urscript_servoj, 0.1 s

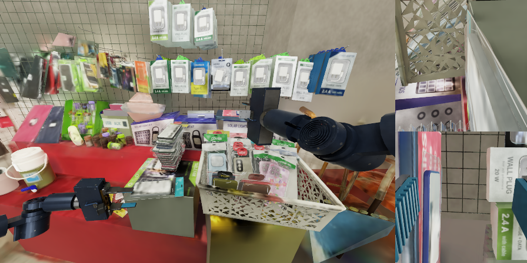R joints 64 96 107 97 26 -31 -113, 650 -170 572, 99 9 -9, 9 0 100, 44. L joints 21 31 4 -83 -3 -58 27, 503 255 274, 13 -99 -5, 0 5 -100, 69. Torso joints 265. Base. Camera 138 3 690, 93 1 -38, 2 -100 0
servoj([1.1143, 1.6785, 1.8727, 1.6854, 0.4453, -0.5472, -1.9753]) # right
rq_move(134) # right
servoj([0.3744, 0.5395, 0.0710, -1.4461, -0.0532, -1.0182, 0.4638]) # left
rq_move(64) # left
set_torso([0.265])
set_base([0.000, 0.000, 0.0000])

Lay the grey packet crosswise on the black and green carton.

rq_move(131) # right
servoj([0.3720, 0.4729, 0.0796, -1.5978, -0.0616, -0.9086, 0.4710]) # left
rq_move(62) # left
set_base([0.000, 0.000, 0.0002])
